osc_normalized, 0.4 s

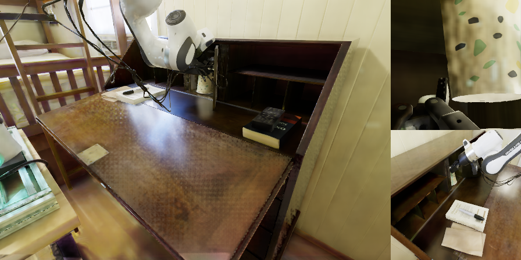R 790 -77 114, 76 25 -60, -31 95 0, 65. Camera 65 -675 283, 65 60 -47, 67 -74 -1

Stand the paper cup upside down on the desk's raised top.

[-0.120, -0.020, 0.197, 0.000, 0.000, 0.000, -0.55]
